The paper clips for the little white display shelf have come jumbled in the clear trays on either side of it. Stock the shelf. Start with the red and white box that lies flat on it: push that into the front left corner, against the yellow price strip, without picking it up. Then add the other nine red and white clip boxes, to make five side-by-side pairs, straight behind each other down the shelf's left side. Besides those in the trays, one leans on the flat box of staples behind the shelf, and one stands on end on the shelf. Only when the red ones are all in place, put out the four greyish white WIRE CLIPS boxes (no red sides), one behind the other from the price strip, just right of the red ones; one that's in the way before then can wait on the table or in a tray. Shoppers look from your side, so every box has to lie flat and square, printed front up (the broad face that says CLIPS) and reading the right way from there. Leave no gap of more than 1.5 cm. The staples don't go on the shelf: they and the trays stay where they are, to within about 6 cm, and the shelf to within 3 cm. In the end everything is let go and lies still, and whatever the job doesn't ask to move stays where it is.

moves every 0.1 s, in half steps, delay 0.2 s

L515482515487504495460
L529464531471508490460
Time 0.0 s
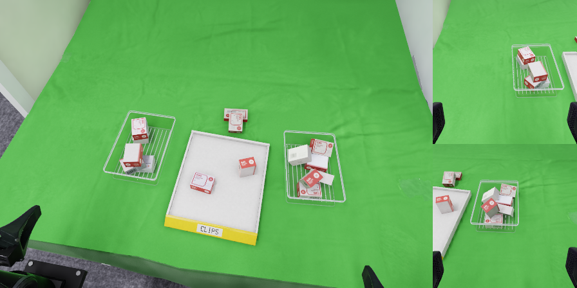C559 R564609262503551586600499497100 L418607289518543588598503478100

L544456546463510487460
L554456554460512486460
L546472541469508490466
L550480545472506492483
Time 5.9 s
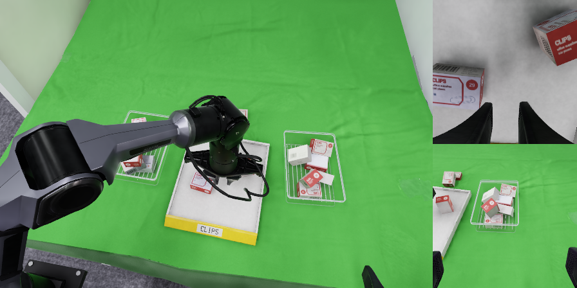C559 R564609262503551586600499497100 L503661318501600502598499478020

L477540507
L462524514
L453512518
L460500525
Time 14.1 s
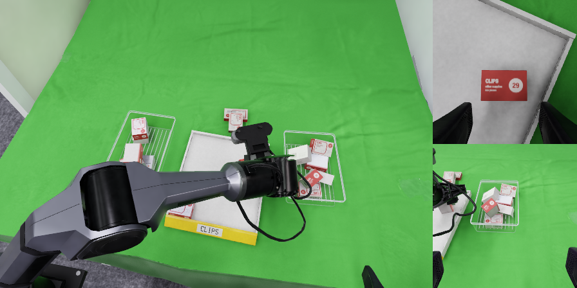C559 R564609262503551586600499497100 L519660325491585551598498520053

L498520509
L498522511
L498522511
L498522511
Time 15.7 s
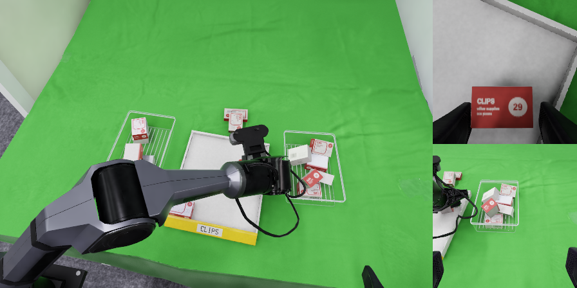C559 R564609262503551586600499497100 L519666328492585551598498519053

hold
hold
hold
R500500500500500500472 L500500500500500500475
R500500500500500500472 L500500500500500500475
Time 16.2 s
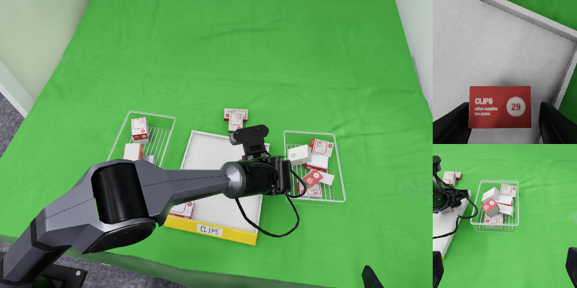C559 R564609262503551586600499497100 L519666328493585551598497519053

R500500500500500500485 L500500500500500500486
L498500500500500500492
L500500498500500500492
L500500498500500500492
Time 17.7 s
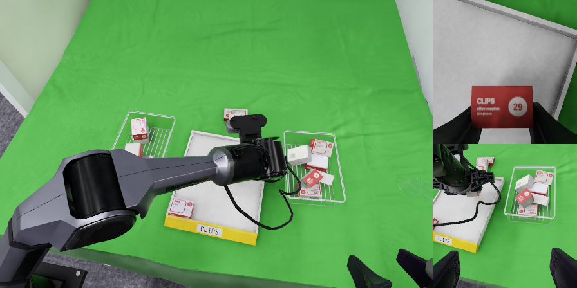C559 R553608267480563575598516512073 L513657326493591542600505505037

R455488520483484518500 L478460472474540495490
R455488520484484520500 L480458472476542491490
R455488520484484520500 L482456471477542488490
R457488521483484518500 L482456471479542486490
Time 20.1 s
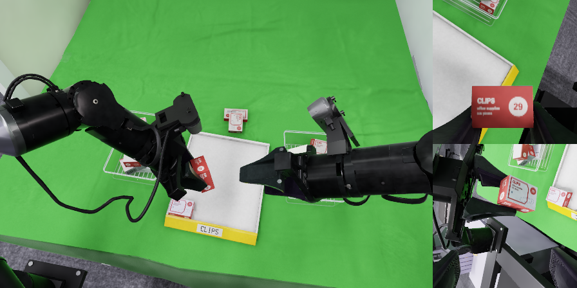C559 R513602292419556519558580511073 L492621304567574493524469408037

R467498525487496517500 L497452497525512472490
R479496515494496511500 L502464500516506480490
R482496510496496509500 L502468500515504485490
R484498512495496507500 L502470500513502485490
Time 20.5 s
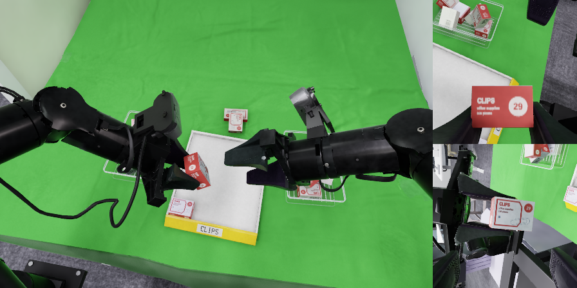C559 R507603298414549514550587504073 L491615303577564496511481402037

R482500512493496508500 L502470500513504485490
R482500512494496509500 L502468500513504485490
R482498512494496509500 L502468500513502485490
R484498512496496509500 L500470500513502485490
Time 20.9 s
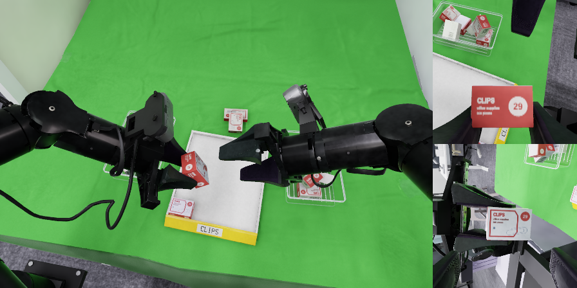C559 R505604300413547512548588501073 L490613303580560498508486401037

R485496507497496507500 L502472500512502487490
R490496502499496506500 L502476502508500490490
R494494499 L504478501505500493490
R496494499 L504480501503500493490
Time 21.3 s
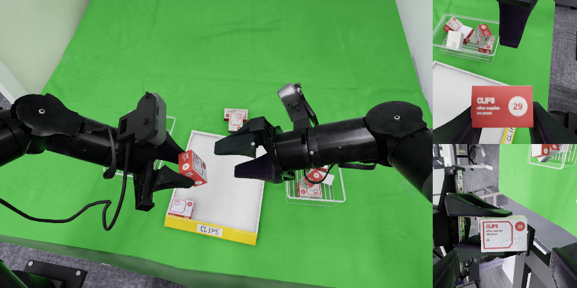C559 R503605302411545511545589499073 L490611303582557500506491401036

R496496499 L504482501501500494490
R496496499 L506482501501500494490
R496496499 L506484501
R498496498 L504486501
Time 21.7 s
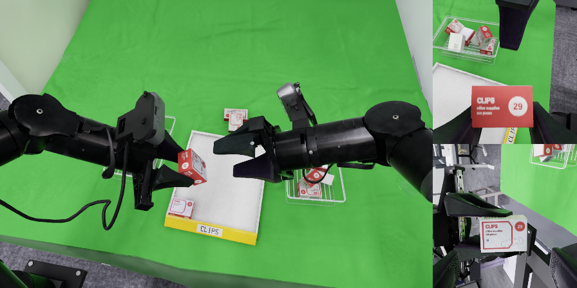C559 R503604302411544511544590499073 L490611303583556500506492401036

L502490502
L502492502
hold
hold
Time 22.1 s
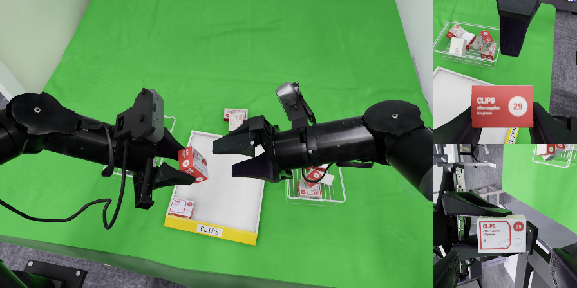C559 R502604302410543510544590500073 L490609303584555501507492401036

hold
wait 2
R482504500
R467506499498500500500
R461508500
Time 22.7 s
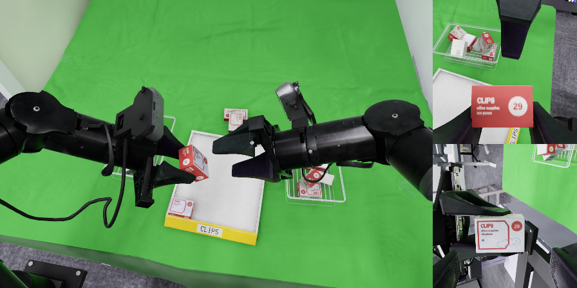C559 R502604301410543509543590500073 L490609304584555501507492401036

R475506505
R479506508498506500500
R482508510498506500500
R481510508
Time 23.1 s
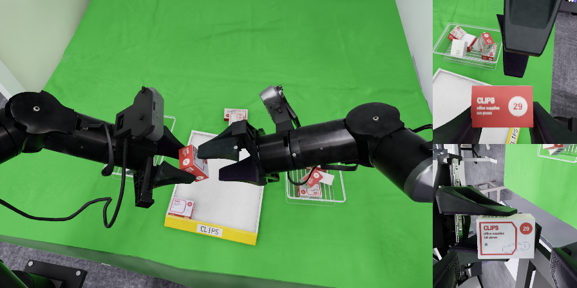C559 R497605300410543508543590500073 L490609304584555501506492401036

R483510508
R485510507
R485510507
R485510507
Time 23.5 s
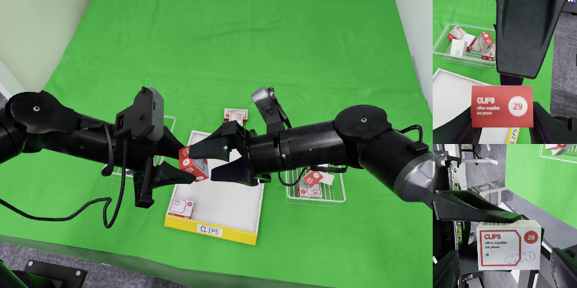C559 R493606301410543508543590499073 L490609303584555501506492401036

R489508506
R495506507
R499504506
R501502506
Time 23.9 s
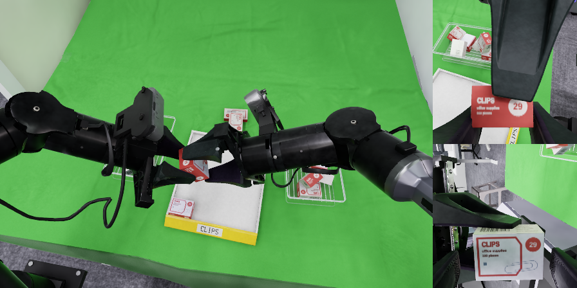C559 R491607301410543508543590499073 L490609303584555501506492401036

R501502506
R501502506
R501502504
hold
hold
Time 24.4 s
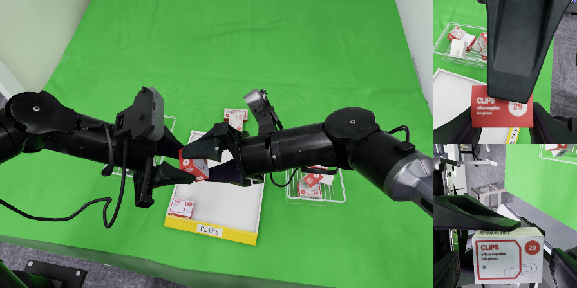C559 R491607302410543509543590498073 L490609303584555501506492401036

hold
hold
R500500498500500500471
R500500500500500500471
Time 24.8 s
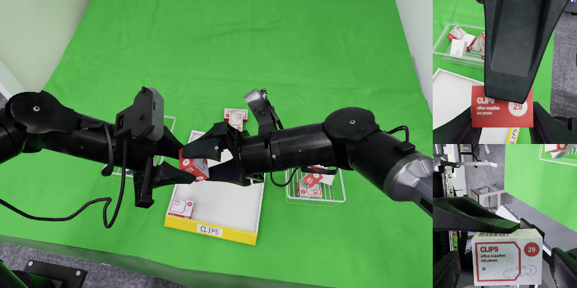C559 R491607302410543509543590499073 L490609303584555501506492401036

R500500500500500500484
R500500500500500500492
R502500500500500500492
R500500500500500500492
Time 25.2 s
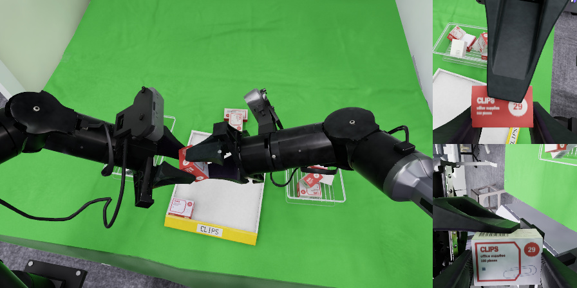C559 R491607302410543510543590499051 L490609304584555501506492401036

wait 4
L500502500500500500514
L500502500500500500513
L500502500500500500509
hold
hold
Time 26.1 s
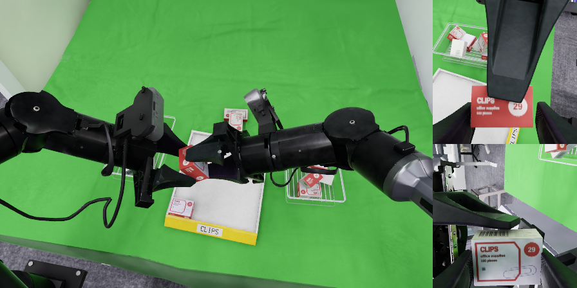C559 R491607302410543510543590499051 L490609304584555501506492401048

hold
L475484499
L451466498
L456470495
R498526488489496488490 L451462492
R493554479481492476490 L443458494
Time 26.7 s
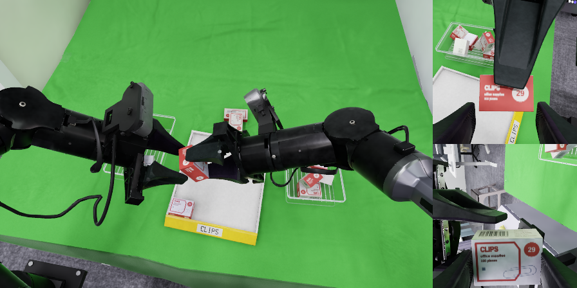C559 R491607302410543510543590499051 L486606304584554502507492401048

R494548481483494477490 L456466495
R498554482482496473490 L471500518501500512500
R500558482482496471490 L482532543499500525500
R499548486484496475490 L487536544497498523500
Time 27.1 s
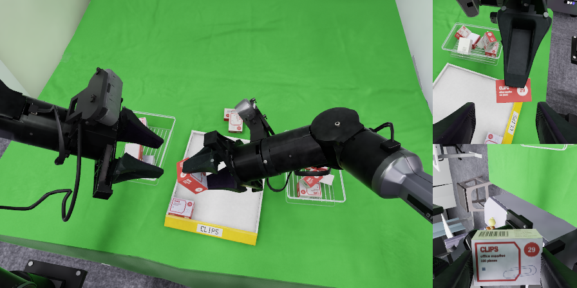C559 R490614298415553502553585492051 L479600304584555502507493401048

R503554487486498472490 L484548550496498528500
R505558487485498468490 L481552557496498529500
R506550489488498472490 L482546551497498525500
R508554490489500468490 L479550554496496528500
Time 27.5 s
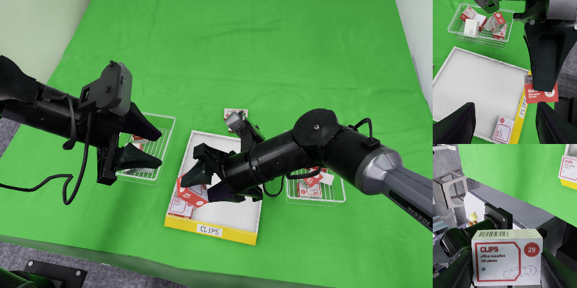C559 R490623295424565494565575487051 L476607312575566501508493401048

R510556492491500465490 L477554556496496529500
R511550496491502469490 L478548552498496527500
R514552497493502469490 L475552554498498527500
R516554499495502466490 L474554559498498529500
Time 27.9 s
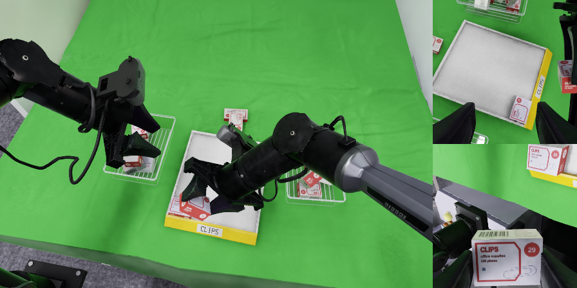C559 R491630292435575488575563483051 L474613320566575501510492401048

R515548501497502468490 L475548554500498527500
R515548505499504465490 L470552553500496527500
R516550507500506463490 L469554558500496529500
R516544509503506467490 L470550553499496525500
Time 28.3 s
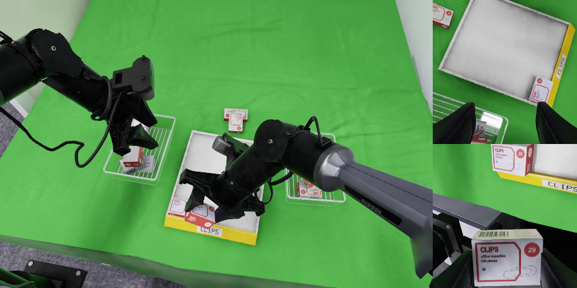C559 R493639291450585485586547482051 L470622329553585501512493401048

R517544513505506466490 L469552556500498527500
R518544517509506465490 L465554558500498529500
R514538517510506469490 L468548552501498526500
R515538521514508468490 L464552553501498526500
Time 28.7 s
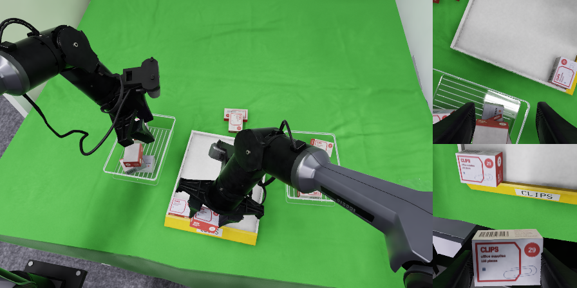C559 R495646291466593486593531481051 L465630338541591501513495401048

R514536528516508468490 L463554555502498528500
R510532527517506472490 L466548550501498524500
R507530531521508473490 L464550551501498526500
R505526534523508475490 L464548551503498526500
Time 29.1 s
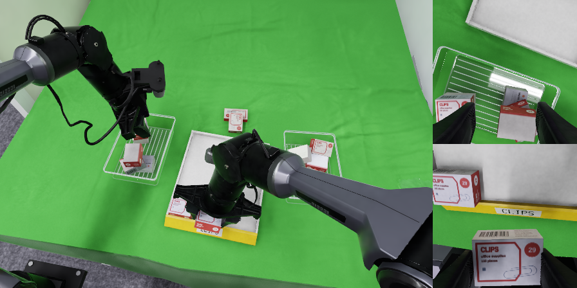C559 R497652293481598492596517480051 L461637345529596501514497401048

R503522534522508477490 L465546548503498524500
R504514528517506484490 L474532534502498518500
R499510525516504488490 L478526529503498514500
R497508523516502490490 L479524525503498514500
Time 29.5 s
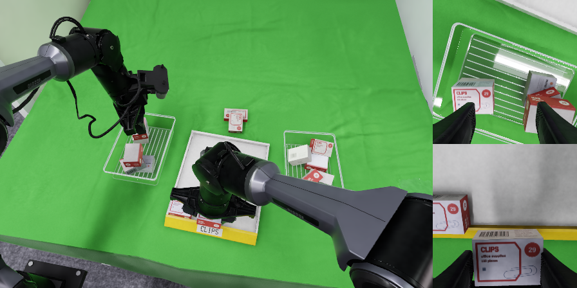C559 R497657296494600501597506478051 L456645352517599501514499401048

R495506524516504490490 L479524525502500512500
R497504523514504491490 L480522523502500512500
R498502521513502493490 L484518520502500510500
R498502519511502494490 L486514519502498510500
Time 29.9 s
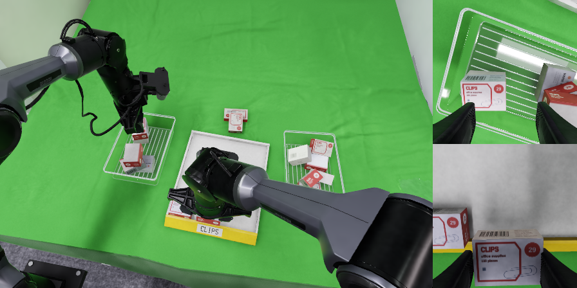C559 R497658298500600508597502478051 L453649356510599502514500401048

R497502517511502496490 L487514517502498508500
R497502517511502496490 L487514517502498508500
R497502517511502496490 L487514515502500508500
R499502515507502496490 L488510511501500506500
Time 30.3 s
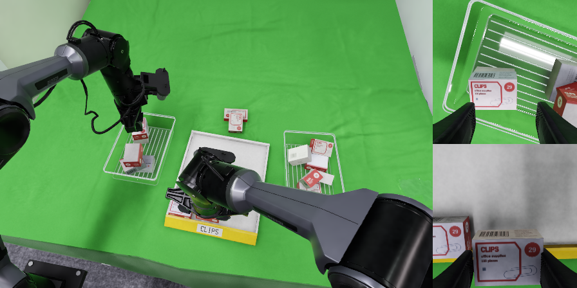C559 R496659300503599512597500477051 L452651358507600503514502401048

R499500513505502497490 L490506508
R498498511 L493504506
R500496510 L493502506
R502496510 L495502505
